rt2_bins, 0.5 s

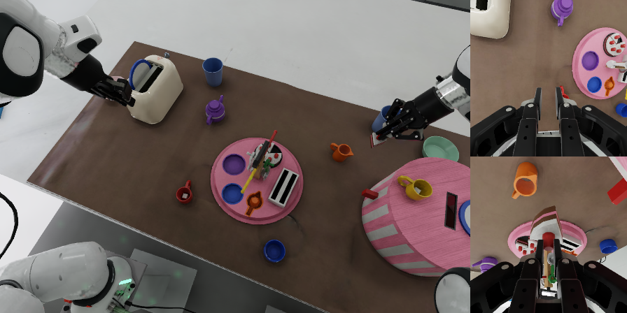R 649 -258 230, -24 40 -88, -88 -48 2, 14. L 428 399 345, 25 -22 -94, 8 -97 24, 20. Camera 151 -4 859, 40 16 -90, 36 -93 -1

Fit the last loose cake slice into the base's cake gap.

0 131 173 115 128 128 113 255 128 128 128 128 128 128 196
